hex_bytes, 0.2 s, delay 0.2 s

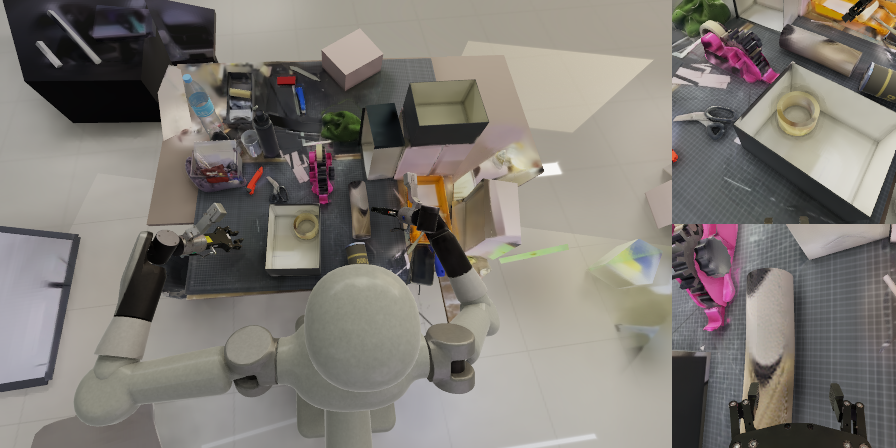R 189 1079 486, -41 78 47, 90 44 6, 69. L -329 984 341, 52 76 39, 61 -1 -80, 25. Camera 1199, 1 93 37, 100 -1 0

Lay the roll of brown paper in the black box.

88079D8DA715784798000800800800800800800A03
